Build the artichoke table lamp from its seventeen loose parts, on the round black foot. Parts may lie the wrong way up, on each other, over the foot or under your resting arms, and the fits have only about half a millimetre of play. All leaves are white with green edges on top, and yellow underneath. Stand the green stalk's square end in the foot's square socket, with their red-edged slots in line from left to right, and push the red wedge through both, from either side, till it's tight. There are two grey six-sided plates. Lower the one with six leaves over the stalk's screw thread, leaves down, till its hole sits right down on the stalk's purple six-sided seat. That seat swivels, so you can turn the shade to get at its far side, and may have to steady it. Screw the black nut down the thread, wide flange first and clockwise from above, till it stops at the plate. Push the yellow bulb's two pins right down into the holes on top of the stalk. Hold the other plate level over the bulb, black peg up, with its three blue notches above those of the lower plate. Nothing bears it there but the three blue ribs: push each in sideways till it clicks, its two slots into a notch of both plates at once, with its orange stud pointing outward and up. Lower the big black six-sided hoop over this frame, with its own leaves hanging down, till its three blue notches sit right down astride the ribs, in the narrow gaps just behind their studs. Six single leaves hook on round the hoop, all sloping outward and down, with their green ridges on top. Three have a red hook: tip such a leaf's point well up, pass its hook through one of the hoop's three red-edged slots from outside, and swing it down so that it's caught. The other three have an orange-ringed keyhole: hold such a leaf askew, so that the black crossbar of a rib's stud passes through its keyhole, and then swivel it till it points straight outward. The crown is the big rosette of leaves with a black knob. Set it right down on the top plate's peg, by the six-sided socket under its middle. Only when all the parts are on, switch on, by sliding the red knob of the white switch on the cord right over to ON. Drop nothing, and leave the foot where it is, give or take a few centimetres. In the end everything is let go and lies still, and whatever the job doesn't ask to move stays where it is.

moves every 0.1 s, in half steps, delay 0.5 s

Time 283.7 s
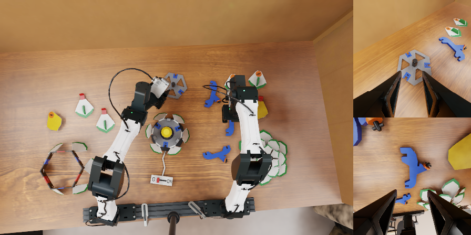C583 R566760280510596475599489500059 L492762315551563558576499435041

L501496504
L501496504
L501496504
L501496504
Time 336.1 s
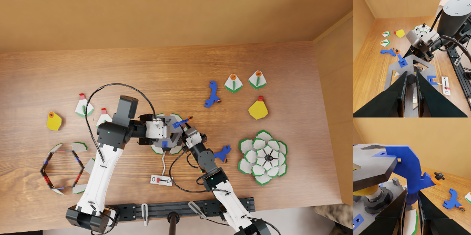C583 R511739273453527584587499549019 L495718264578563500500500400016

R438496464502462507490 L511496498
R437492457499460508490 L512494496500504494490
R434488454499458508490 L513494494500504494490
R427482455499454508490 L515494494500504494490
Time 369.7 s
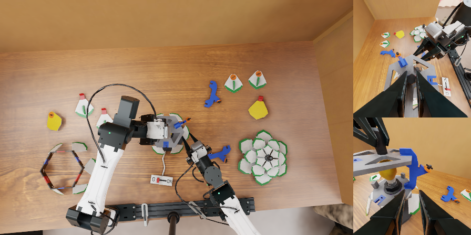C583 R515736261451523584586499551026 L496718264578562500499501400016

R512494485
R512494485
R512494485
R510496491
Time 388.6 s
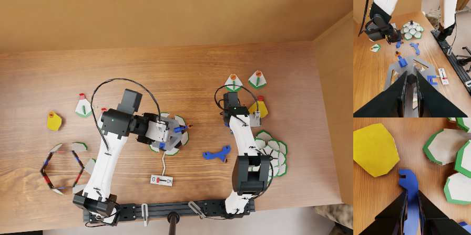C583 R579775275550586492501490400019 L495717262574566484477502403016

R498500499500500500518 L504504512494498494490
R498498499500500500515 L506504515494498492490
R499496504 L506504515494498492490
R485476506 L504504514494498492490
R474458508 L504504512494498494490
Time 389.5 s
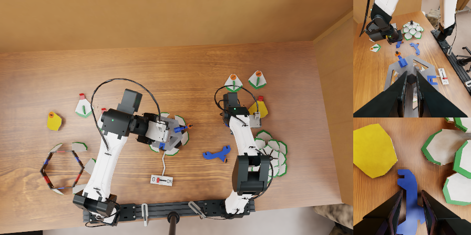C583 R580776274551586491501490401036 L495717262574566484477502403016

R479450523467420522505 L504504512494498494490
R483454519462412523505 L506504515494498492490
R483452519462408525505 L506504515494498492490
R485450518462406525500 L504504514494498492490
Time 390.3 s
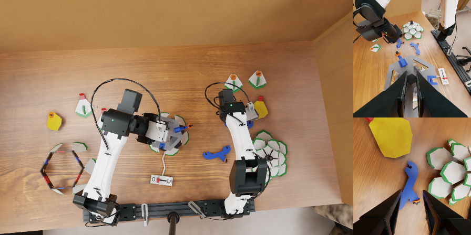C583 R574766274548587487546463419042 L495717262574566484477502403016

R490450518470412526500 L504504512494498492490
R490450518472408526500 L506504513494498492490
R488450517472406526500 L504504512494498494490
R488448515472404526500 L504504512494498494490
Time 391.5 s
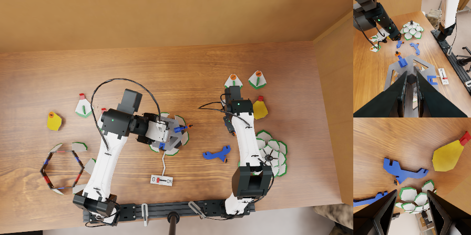C583 R574759275537592487584473546058 L495717262574566484477502403016

R487452514482398528500 L506504513494498492490
R487454514484400528500 L506504513494498494490
R494480513488420523500 L504504512494498494490
R501502515493440519500 L504504514494498492490
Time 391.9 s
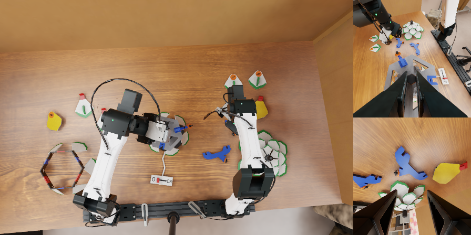C583 R573756276533593487557492582058 L495717262574566484477502403016

R502512513499462515500 L506504515494498492490
R501518504498476512500 L504504514494498492490
R497512501498486512500 L504504512494498494490
R495510502499492510500 L506504513494498492490
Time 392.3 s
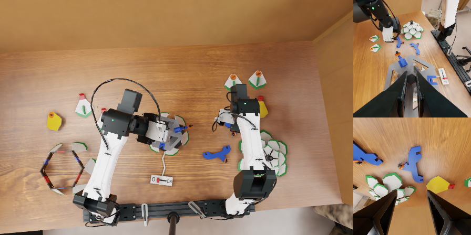C583 R573755276529595487515509598058 L495717262574566484477502403016

R495510502499494510500 L506504515494498492490
R493512502499494508500 L504504512494498494490
R493514502499494510500 L504504512494498494490
R494514500497496509500 L506504515494498492490
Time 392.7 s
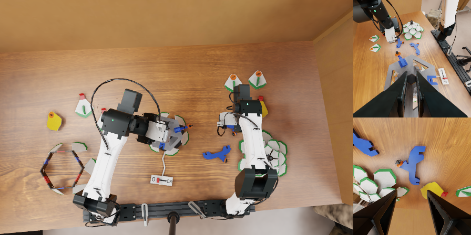C583 R575758278529595490502510599058 L495717262574566484477502403016

R493510502499496510500 L506504515494498492490
R491508501499496510500 L504504514494498492490
R491508501497496509500 L504504512494498494490
R491504501497496509500 L506504513494498492490
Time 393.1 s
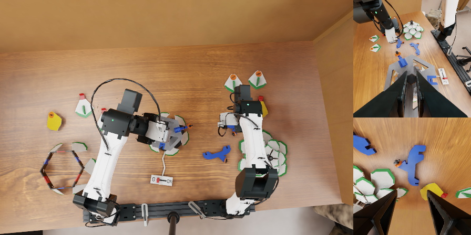C583 R576760278529595491501509600058 L495717262574566484477502403016

R491504501497496509500 L506504515494498492490
R490504503499496510500 L504504512494498494490
R490504503499496510500 L504504512494498494490
R490504503499496510500 L506504515494498492490
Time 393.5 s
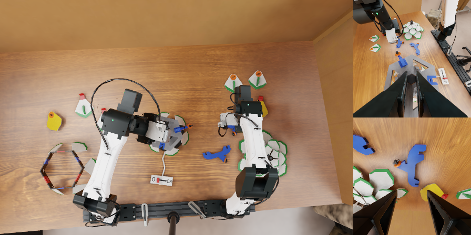C583 R576760278529595491501509600058 L495717262574566484477502403016

R489504502499496510500 L506504515496498492490
R489504500497496509500 L504504512494498492490
R491504501497496509500 L504504512494498494490
R490504503499496508500 L504504512494498494490
R490504505499496508500 L504504512494498494490
R489504500497496509500 L504504512494498492490
R489504500499496510500 L504504514496498492490
R489504502499496510500 L504504512494498494490
R489506500497496509500 L504504512494498494490
R489504502499496510500 L504504512494498492490
R489504502499496510500 L506504513494498492490
R489504502499496510500 L504504512494498494490
R489504502499496510500 L504504512494498494490
R489504502499496510500 L506504515494498492490
R491504501497498508500 L504504514494498492490
R495502502 L504504512494498492490
R498500506 L506504513494498492490
R500498506 L504504512494498494490
R500496506 L504504512494498494490
R500496506 L504504514494498492490
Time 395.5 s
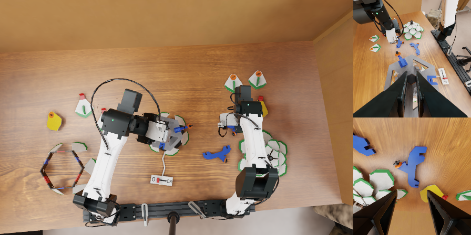C583 R575761278527596491499510600058 L495717262574566484477502403016

R505520504503504503491 L504504514494498492490
R508540501503508503491 L506504513494498492490
R507540492499510504500 L506504513494498494490
R506540487497508503492 L504504512494498494490
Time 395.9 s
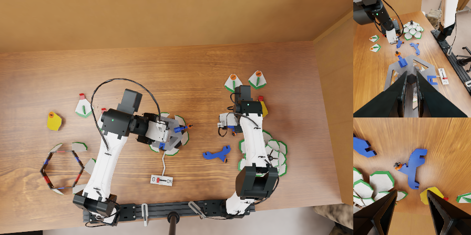C583 R575762278526596490499511599058 L495717262574566484477502403016

R505538491499508502492 L504504514494498492490
R508536490497508501500 L504504514494498492490
R506534489497508501500 L506504513494498492490
R505522493497506501500 L506504513494498494490
R502518494 L504504512494498494490
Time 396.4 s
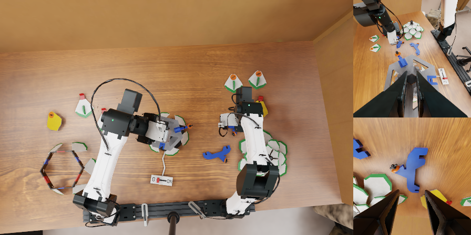C583 R576766278524597491501509600047 L495717262574566484477502403016

R502518494 L504504514496498492490
R502522494497500501500 L506504515496498492490
R503524492 L504504512494498494490
R502518494 L504504512494498494490
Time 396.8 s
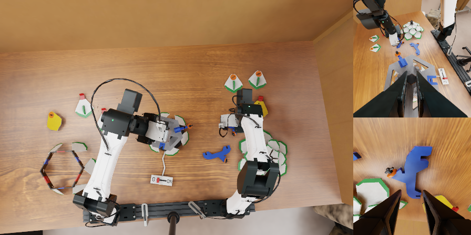C583 R578771277523597490503509600042 L495717262574566484477502403016

R501510496 L504504512494498494490
R500508494 L504504514494498492490
R500508489496500499500 L504504514494498492490
R499508491 L506504513494498492490
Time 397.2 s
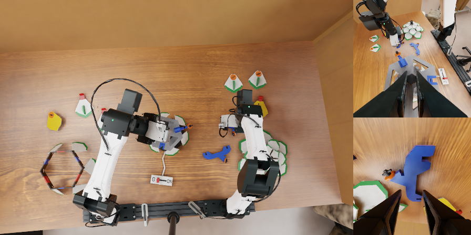C583 R578774277523597490503509599042 L495717262574566484477502403016

R500504494 L504504512494498494490
R499502496 L504504512494498494490
R499504496 L504504514494498492490
R499504497 L506504515494498492490
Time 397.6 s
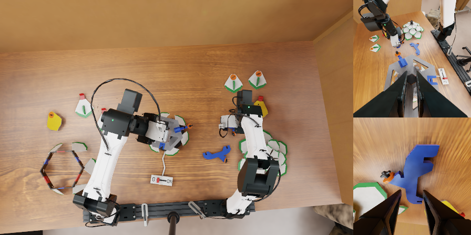C583 R578775276523597489503510599042 L495717262574566484477502403016

R499502496 L504504512494498492490
R499502497 L504504512494498494490
R499502497 L504504512494498494490
L506504515494498492490
L506504515494498492490
L504504512494498492490
R499504497 L504504512494498494490
L504504512494498494490
L506504515494498492490
R499502497 L506504515494498492490
R499502497 L504504512494498492490
L504504512494498494490
L504504512494498494490
L504504514494498492490
L506504515494498492490
L506504513494498492490
L504504512494498494490
L504504512494498494490
L506504515496498492490
L506504515494498492490
R500500500501500498460 L504504512494498494490
R500500500501500498460 L504504512494498494490
R501500498500500500483 L506504515494498492490
R503500499500500500482 L504504514494498492490
R501500498500500500482 L504504512494498492490
L504504512494498494490
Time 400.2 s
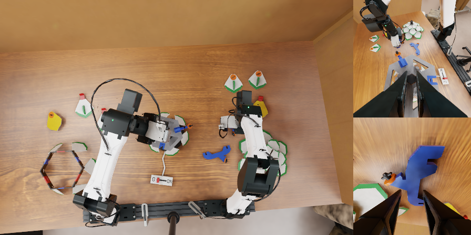C583 R578776276523597488503511599030 L495717262574566484477502403016

L504504512494498494490
L506504515494498492490
L504504514494498492490
L504504512494498492490
L504504512494498492490
L504504512494498494490
L504504512494498494490
L506504515494498492490
L506504515494498492490
L504504514494498494490
L504504512494498494490
L506504515494498492490
L506504515494498492490
L506504515494498492490
L504504512494498494490
L504504512494498494490
L504502512496498494490
L504502512498500495490
L504502512498500495490
L504502512498498495490
L502502511498498495490
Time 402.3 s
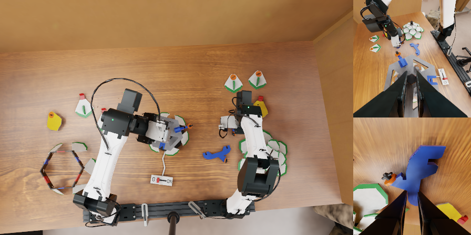C583 R578776276523597488503511599019 L495717262574565483477502403016

L503502510496498494490
R498488499 L503502510495500496490
R497476501 L503502510496500494490
R484444497504500508490 L504502512
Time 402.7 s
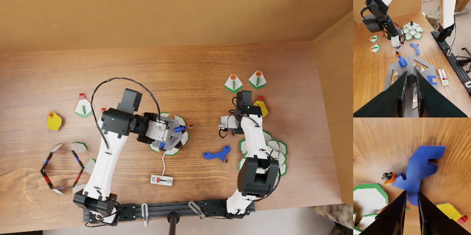C583 R578776276523597488503511599019 L495717262574565483477502403016

R472412490506502515490 L502502511
R438392489517504531490 L503504510
R408382489527506545490 L503502510
R381390478528508559490 L503504510
R363410456522506565490 L503504510
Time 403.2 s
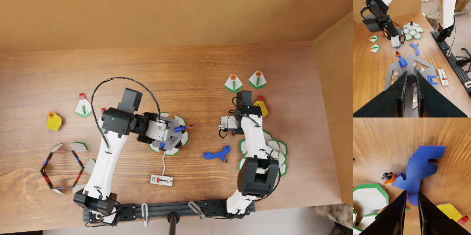C583 R578776274523596486503514599019 L495717262574565483477501403016

R353426447516506571490 L503504510
R350430444514506575490 L503504510
R349428441514508577490 L503504510
R347426440515508577490 L504502508
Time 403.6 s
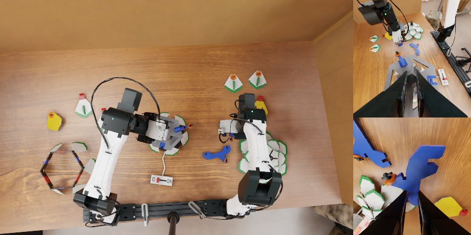C583 R571763268509599487504513599019 L495717262574565483477501403016

R346426442515508579490 L502502505
R345426440514508581490 L501500504
R346426436512508582490
R347424430507508583490
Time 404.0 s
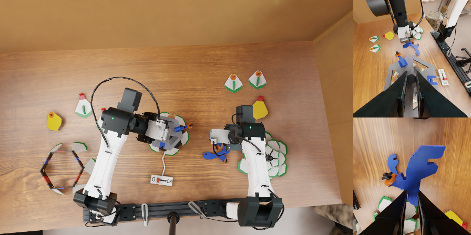C583 R552755258477597493504508600019 L495717262575564483477501403016

R351426423501508583490 L501500504
R356430414493506582490 L501500504
R363444406484506581490
R371458402476504576490
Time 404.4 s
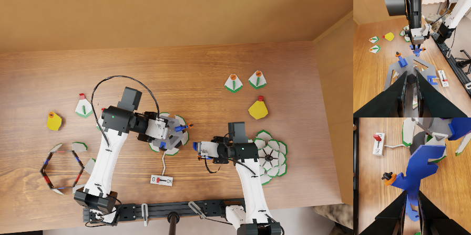C583 R531749248445584502505501600019 L496718263576562482477500403016

R406480429461504556490
R437498468455504537490
R469500510464508517490
R484500522473506505490
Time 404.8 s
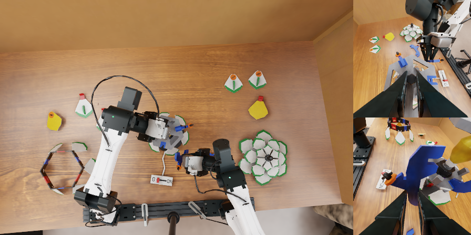C583 R505741239414548517509481598019 L496718263576562482477500403016

R492490523486502504490
R493476525
R491464526504498506490
R489458526506498506490
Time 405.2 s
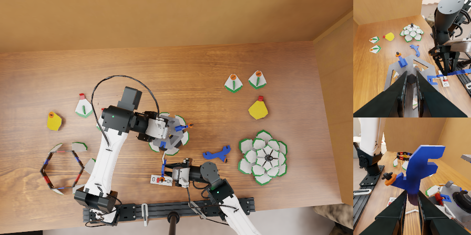C583 R492739232404525513511491599019 L496718263576562482477500403016

R490456524508498507490
R492462523508498507490
R492464518506496506490
R491462514508496507490
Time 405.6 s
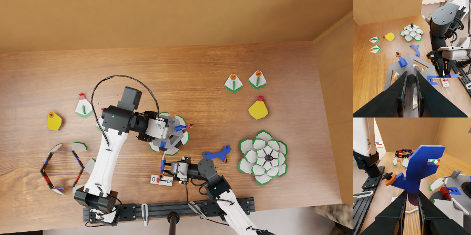C583 R492744233405528512514503599019 L496718263576562482477500403016

R492460512508496507490
R492462512508496507490
R492462512509496505490
R492462512509496505490
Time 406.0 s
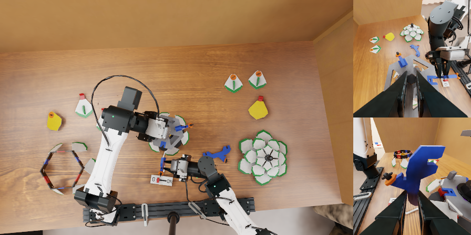C583 R492744235405528513515504599019 L496718263576562482477500403016

R491460514511498506490
R491460514512498508490
R491460514512498508490
R492462512510498508490
